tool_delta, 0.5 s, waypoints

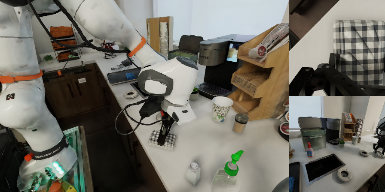R 37 458 434, -23 97 9, 37 0 93, 67. Camera 484, -4 49 87, 100 9 0

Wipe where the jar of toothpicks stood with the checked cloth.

R471492467505500482460
